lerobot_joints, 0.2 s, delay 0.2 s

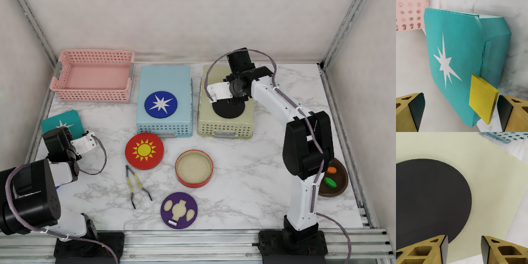R joints 22 114 97 -41 2 -87, 481 -135 145, 50 14 -85, 82 23 52, 31. L joints 19 85 21 28 -7 86, 334 435 59, 73 36 -59, -52 -26 -81, 64. Camera -170 -2 969, 51 -2 -86, -1 -100 1
{"right_j1.pos": 21.6, "right_j2.pos": 114.4, "right_j3.pos": 96.7, "right_j4.pos": -41.1, "right_j5.pos": 2.4, "right_j6.pos": -86.7, "right_grip.pos": 34, "left_j1.pos": 19.4, "left_j2.pos": 85.1, "left_j3.pos": 21.4, "left_j4.pos": 27.8, "left_j5.pos": -7.3, "left_j6.pos": 85.9, "left_grip.pos": 69}

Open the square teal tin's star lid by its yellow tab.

{"right_j1.pos": 21.6, "right_j2.pos": 114.4, "right_j3.pos": 96.7, "right_j4.pos": -41.1, "right_j5.pos": 2.4, "right_j6.pos": -86.7, "right_grip.pos": 32, "left_j1.pos": 19.7, "left_j2.pos": 86.8, "left_j3.pos": 22.5, "left_j4.pos": 28.6, "left_j5.pos": -7.1, "left_j6.pos": 86.2, "left_grip.pos": 71}
